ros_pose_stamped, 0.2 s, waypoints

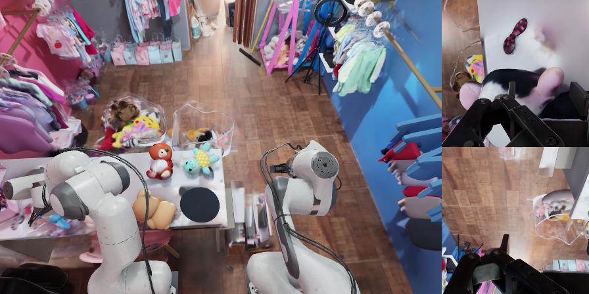R 345 -311 412, 48 0 -88, -1 100 0, 88. L 503 633 128, 52 -27 -81, -82 9 -56, 65. Camera -136 -31 1270, 57 -3 -82, -6 -100 0
right_pose: {position: {x: 0.3452, y: -0.3110, z: 0.4116}, orientation: {x: -0.005, y: 0.969, z: -0.001, w: 0.249}}
right_gripper: {position: 0.0876}
left_pose: {position: {x: 0.5028, y: 0.6334, z: 0.1281}, orientation: {x: -0.609, y: 0.730, z: -0.288, w: 0.119}}
left_gripper: {position: 0.0654}

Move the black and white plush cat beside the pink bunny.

left_pose: {position: {x: 0.4898, y: 0.6347, z: 0.1594}, orientation: {x: -0.607, y: 0.733, z: -0.283, w: 0.117}}
left_gripper: {position: 0.0648}
